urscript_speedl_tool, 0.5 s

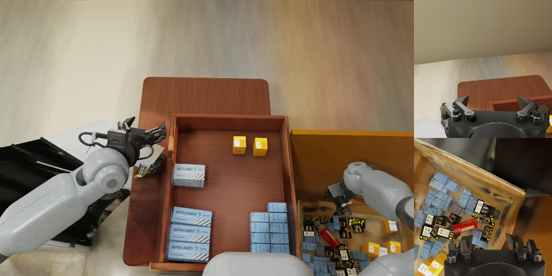R 492 1348 371, 0 100 -6, -35 5 93, 62. L -167 858 491, 16 57 81, 98 -2 -18, 89. Camera 1249, 0 89 45, 100 0 0

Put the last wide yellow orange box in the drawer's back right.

speedl(in_tool([-0.241, -0.223, 0.251, 0.02, -0.29, 0.90]), a=5) # right
rq_move(76) # right
speedl(in_tool([0.000, 0.000, 0.000, 0.00, 0.00, 0.00]), a=5) # left
rq_move(0) # left
